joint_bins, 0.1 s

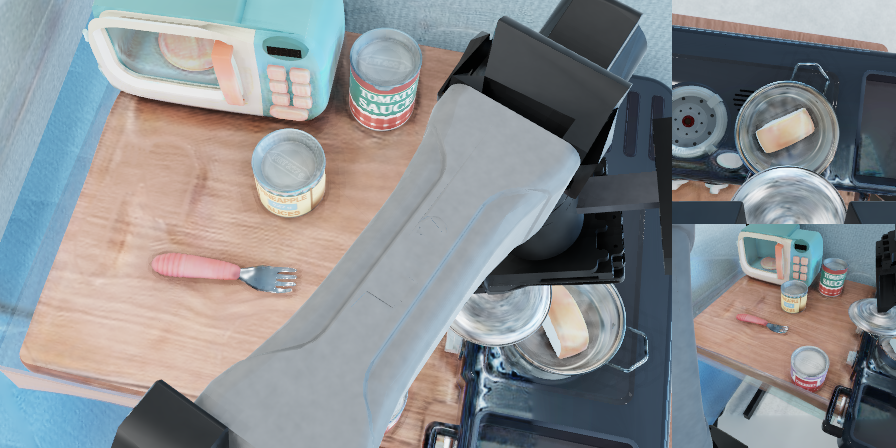R joints -22 103 94 -72 19 58, 315 -149 151, 1 -35 -94, -99 -13 4, 14. Camera 88 -78 747, 37 8 -92, 21 -98 0

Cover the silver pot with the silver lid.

127 130 130 128 127 128 0
